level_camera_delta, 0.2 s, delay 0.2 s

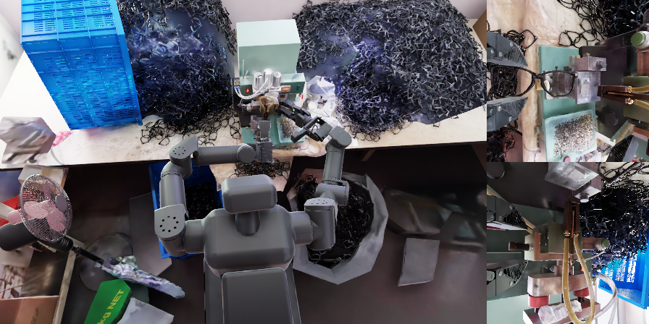R 182 1038 880, -68 9 73, -6 -100 7, 45. L 83 1137 703, 2 79 62, 100 -3 1, 46. Camera 1348, -1 88 47, 100 1 0

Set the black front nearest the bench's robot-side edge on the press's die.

R500500500500500500501 L504500506500500500490
